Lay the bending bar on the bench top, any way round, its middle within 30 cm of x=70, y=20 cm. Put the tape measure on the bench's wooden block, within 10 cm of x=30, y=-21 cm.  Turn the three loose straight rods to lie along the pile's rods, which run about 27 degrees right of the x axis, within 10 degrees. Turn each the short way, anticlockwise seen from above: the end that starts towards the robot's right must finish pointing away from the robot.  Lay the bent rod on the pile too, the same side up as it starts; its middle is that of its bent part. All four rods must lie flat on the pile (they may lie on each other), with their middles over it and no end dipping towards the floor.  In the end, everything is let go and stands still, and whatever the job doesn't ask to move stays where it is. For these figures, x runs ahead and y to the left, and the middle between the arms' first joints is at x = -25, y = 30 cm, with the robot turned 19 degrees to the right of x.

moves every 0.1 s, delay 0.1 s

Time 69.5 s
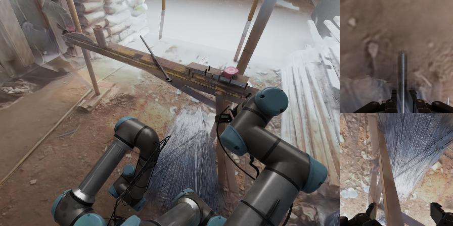C548 R564642368500587550400501499087 L444823359505600504437500578023

L500480500
L500480500
L500484500
L500489501
L500493501
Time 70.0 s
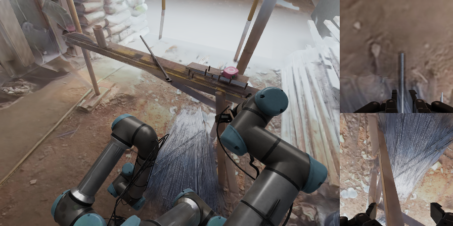C548 R564642368500587550400501499087 L444818359505600504437500578022

L500496501
L500498501
hold
hold
hold
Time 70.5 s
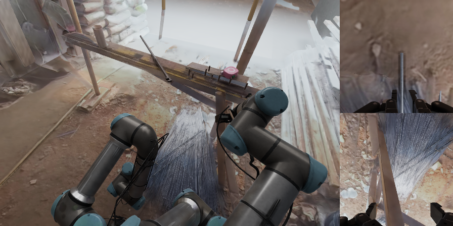C548 R564642368500587550400501499087 L444817359505600504438500578022

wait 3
L506502508
L519503530500498498500
L536502560500495495500
L549495587501493493500
L554487601501493492500
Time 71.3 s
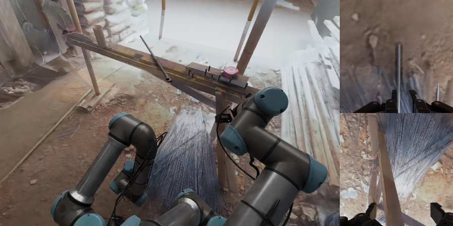C548 R564642368500587550400501499087 L448817365506600504436501577022

L547483592501494493500
L534484568501495495500
L521488543500497497500
L511493523
L505496511
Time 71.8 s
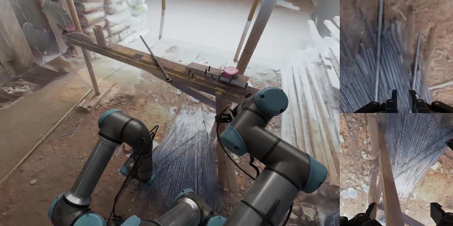C548 R564642368500587550400501499087 L460814389512599505432505573022

L502498505
L501499502
hold
hold
hold
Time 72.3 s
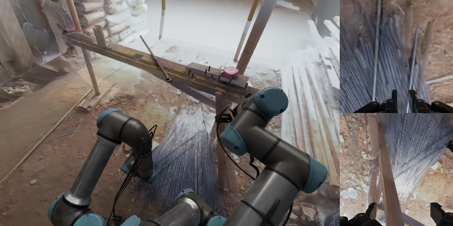C548 R564642368500587550400501499087 L461813391513599505432505573022

L505502504
L517505518500502501500
L536509537500503502500
L558512557500505503500
L578512572500506504500
L594508582500507505500
L576505565500506504500
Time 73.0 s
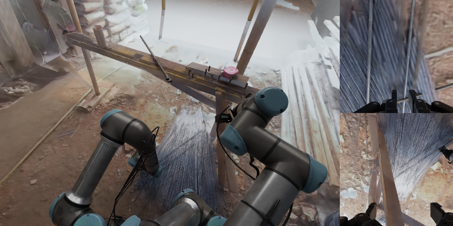C548 R564642368500587550400501499087 L473815404511599505434504575022

L580499563500506505500
L579494557500506504500
L576490552500505504500
L563490541500504504500
L544493527500503503500
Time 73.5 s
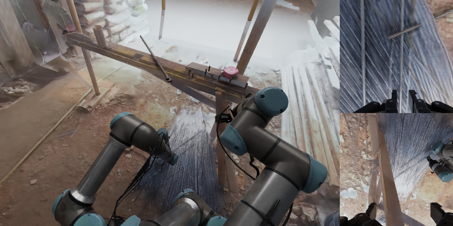C548 R564642368500587550400501499087 L497814424507600505438501579022

L526496515
L514499507
L506501502
L503502500
L501503499
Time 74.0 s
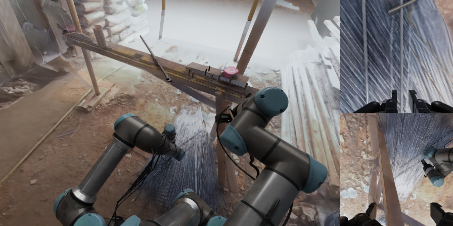C548 R564642368500587550400501499087 L506812430506600504440500580022

L500502499
L499502499
hold
hold
hold
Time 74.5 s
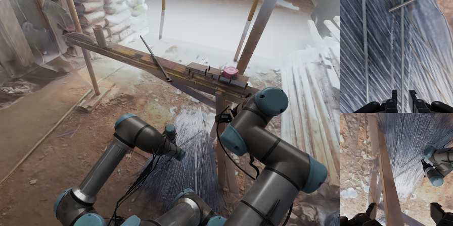C548 R564642368500587550400501499087 L506813430505600504440500580022

hold
L499505500
L499510501
L499515501
L499518501
L500517502
L500515501
L500513501
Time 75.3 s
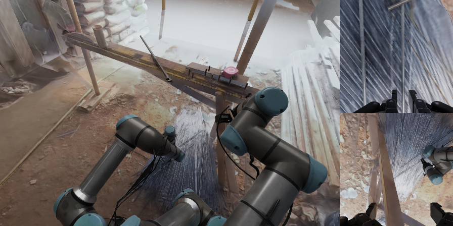C548 R564642368500587550400501499087 L505817429505600504440500580022

L500511501
L501507501500500500487
L501504502500500500487
L501502502500500500487
hold
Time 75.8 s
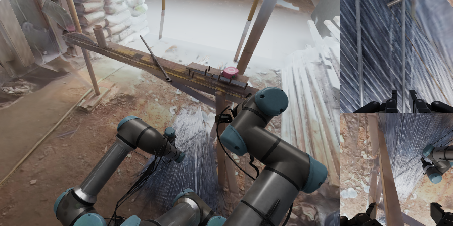C548 R564642368500587550400501499087 L505820429505600504440500580019

L500499501500500500485
L500498501500500500492
L500495501500500500492
L500493501500500500492
L503492497500497499494
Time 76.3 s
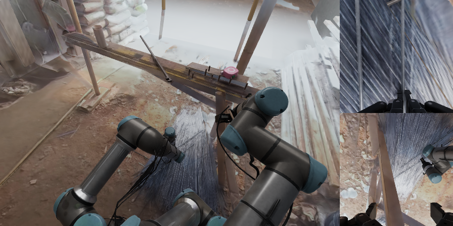C548 R564642368500587550400501499087 L505820430505600504440500580006

L506493493500494499494
L506495493500494499494
L509496491500493499494
L510496490500493500494
L510496491500493500494
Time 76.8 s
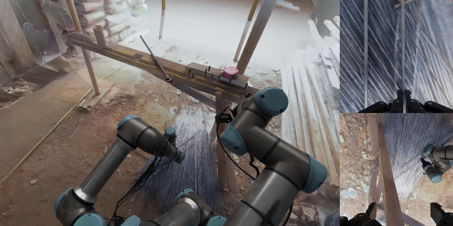C548 R564642368500587550400501499087 L506819428505600504437500577006

L509492492501494500494
L507488494501496500494
L505484496
L504481498
L503479499
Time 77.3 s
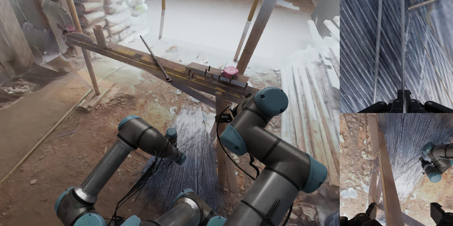C548 R564642368500587550400501499087 L508817426505600504432500574006

L502478500
L502482500
L502487500
L502492500
L502495500
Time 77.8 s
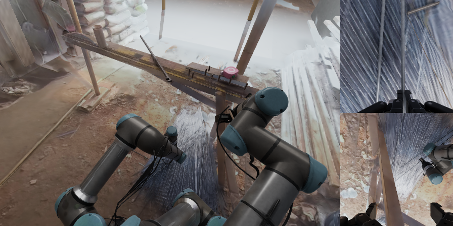C548 R564642368500587550400501499087 L508812425505600505432500573006

L501497500
hold
hold
hold
hold
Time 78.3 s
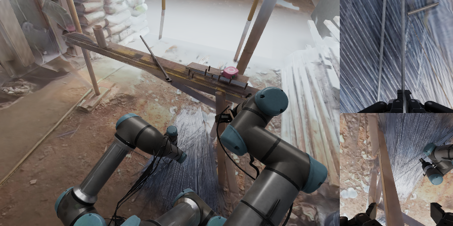C548 R564642368500587550400501499087 L509811425505600505432500573006

L504501501500498500494
L514501504500495499494
L529502507499490498494
L546503510499484498494
L562503512498478497494
L577502513498473496494
L587501512497469496494
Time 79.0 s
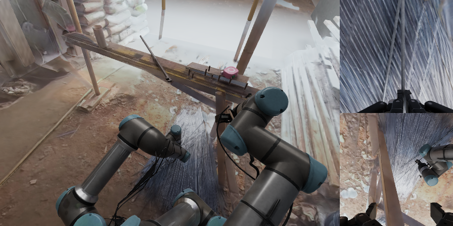C548 R564642368500587550400501499087 L516811428506600505426501567006

L593500509497467495494
L594499506496467495494
L590498502496468495494
L581497499496471496494
L568497497496476497494
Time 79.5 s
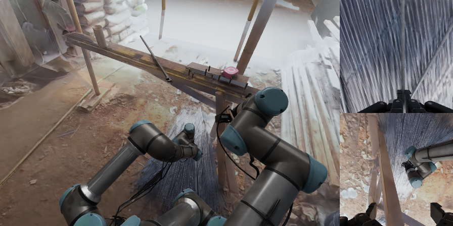C548 R564642368500587550400501499087 L546810432510599505407507536006

L551498496497482498494
L533500497498488499494
L519501497499493499494
L509502498499496500494
L504503498
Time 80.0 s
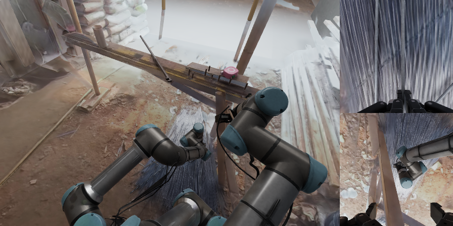C548 R564642368500587550400501499087 L560809431511599505402510519006

L501503499
L500503499
L500503499
L499502499
hold
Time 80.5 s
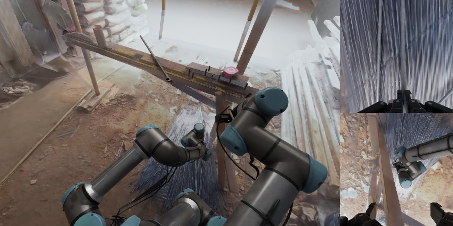C548 R564642368500587550400501499087 L561809431511599504402510517006

hold
L500505500
L500509500
L500513500
L501515501
L501512501
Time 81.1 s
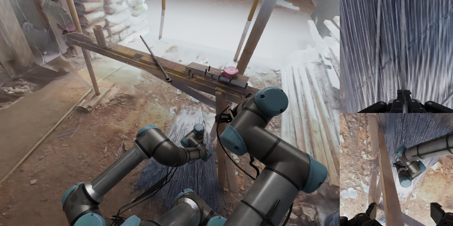C548 R564642368500587550400501499087 L561811431511599504402510517006

L501511501
L501509501
L501508501
L501508501
L501505501
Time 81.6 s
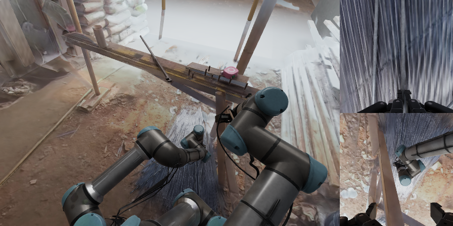C548 R564642368500587550400501499087 L561815431511599504402510517006

L501503501
L500501501501500499516
L500499501501500499516
L500499501501500499516
L500499500500500500516
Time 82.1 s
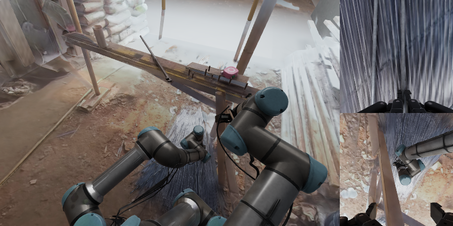C548 R564642368500587550400501499087 L561816431511599504402510517008

L499495500500500500513
L498491500
L497486500
L498482500
L498479501
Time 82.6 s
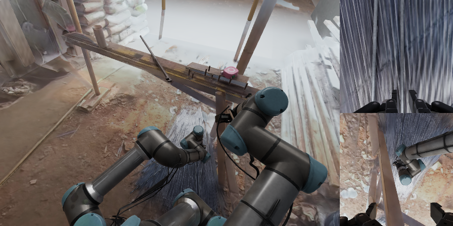C548 R564642368500587550400501499087 L561815431511599504402511517022

L498479500
L498483501
L498488501
L499492501
L499494501
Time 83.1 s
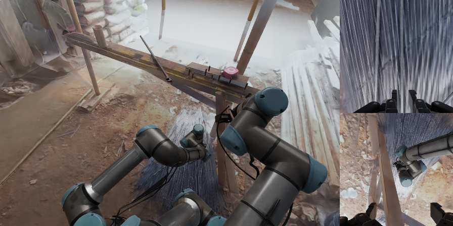C548 R564642368500587550400501499087 L560811430512599504402511518022

L499496501
L499496502
L500497502
L500497502
L500498501
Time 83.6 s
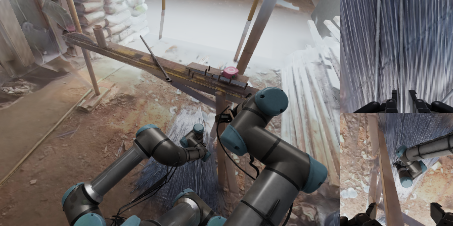C548 R564642368500587550400501499087 L560810430511599504402511517022

hold
hold
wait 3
L496502499500502501500
L485505495501506501500
L467509490501511502500
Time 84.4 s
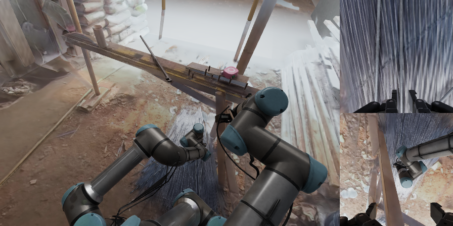C548 R564642368500587550400501499087 L560809431511599504402510518022

L445512483502518503500
L423514475502524504500
L404514466503530504500
L389512457503534505500
L380508448503536505500
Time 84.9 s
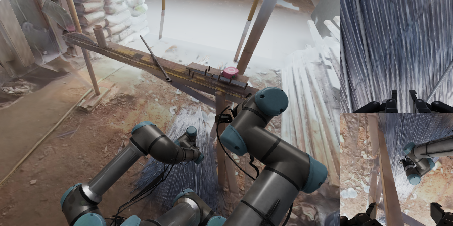C548 R564642368500587550400501499087 L543813425509599504407507537022

L405504457502528504500
L405500453502528504500
L407497450501527504500
L408494448501527504500
L416493451501525503500
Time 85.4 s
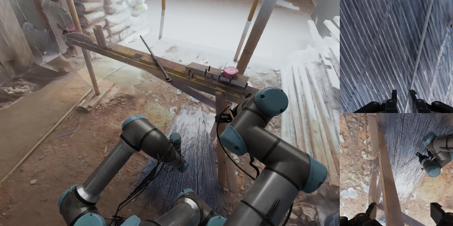C548 R564642368500587550400501499087 L513814411506600504423502564022

L434493460501520502500
L455495472501513501500
L473497483500508501500
L486499491500504501500
L493500495
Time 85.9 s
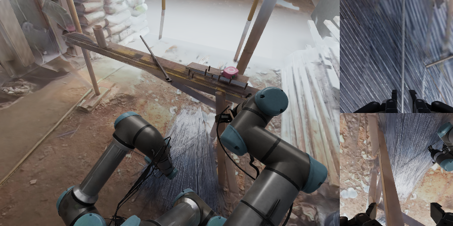C548 R564642368500587550400501499087 L495812400505600504437500577022

L496500498
L498500499
hold
hold
hold
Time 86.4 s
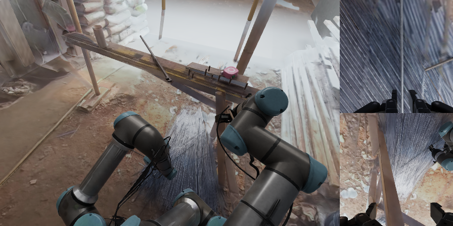C548 R564642368500587550400501499087 L494812399504600504438500578022

hold
L500505500
L500510500
L500516500
L499520500
L499522500
L499523500
L500521500
L500518500
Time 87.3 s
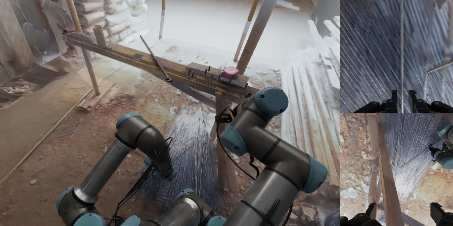C548 R564642368500587550400501499087 L494817399504600504438500578022

L500515500
L500513500
L500510500500500500487
L500507499500500500487
L500504499500500500487
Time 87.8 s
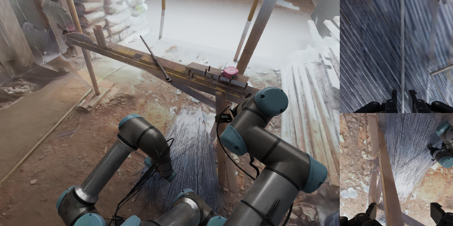C548 R564642368500587550400501499087 L494821399504600504438500578022

L499503499
L500501499500500500484
L499500499500500500491
L499497499500500500491
L499495499500500500491
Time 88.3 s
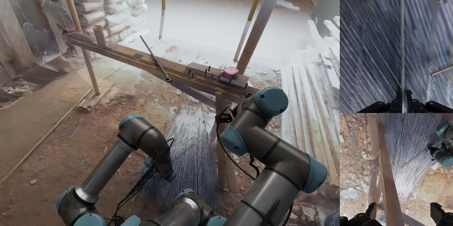C548 R564642368500587550400501499087 L494821399505600504438500578007

L500490500500500500495
L500485500500500500495
L501481501500500500495
L501478500
L501477500
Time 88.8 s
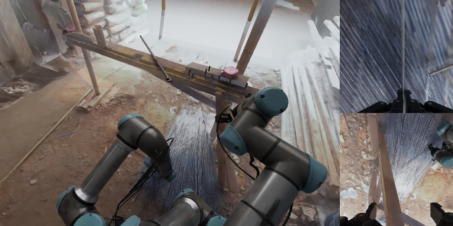C548 R564642368500587550400501499087 L493819399504600504438500578006

L501477500
L501482500
L501487500
L501492501
L501495501
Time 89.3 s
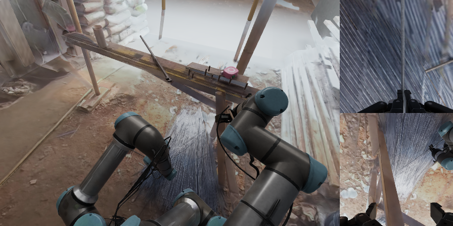C548 R564642368500587550400501499087 L493813399504600504438500578006

L501497501
hold
hold
hold
hold
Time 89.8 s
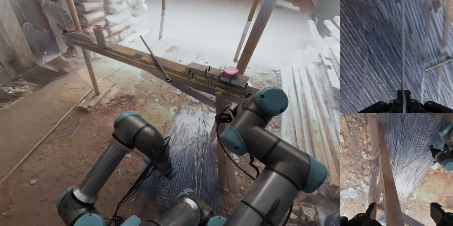C548 R564642368500587550400501499087 L494812399504600504438500578006

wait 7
L503501502500498500495
L514502511500494500495
L530505523500488500495
L548506536499481500495
L566507548499475500495
L581505556499469500495
L591502561499465501495
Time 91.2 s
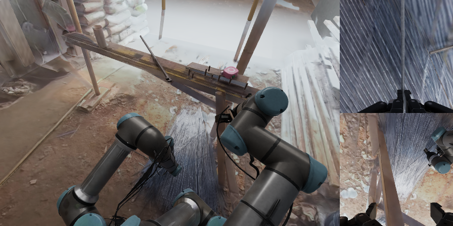C548 R564642368500587550400501499087 L504814407504600504427500569006

L597497561500462501495
L597493558500462501495
L593489552500463500495
L583487544500466500495
L569486534500471500495
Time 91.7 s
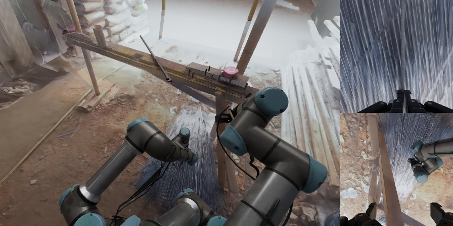C548 R564642368500587550400501499087 L529814424502600505409500541006

L551488524500478500495
L533491515500486500495
L519495508500492500495
L510497504500496500495
L504499501
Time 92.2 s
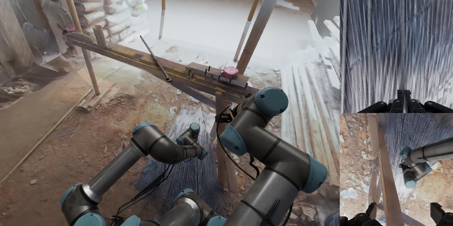C548 R564642368500587550400501499087 L546810433501600505401500517006

L502499500
hold
hold
L500505500
L500509500
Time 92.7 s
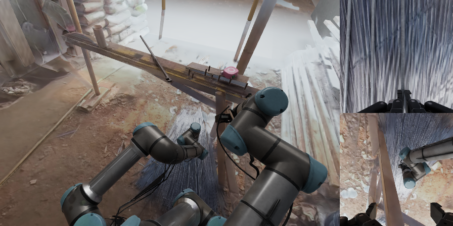C548 R564642368500587550400501499087 L547810433501600505401500515006

L500514500
L500516500
L500514500
L500512500
L500510500
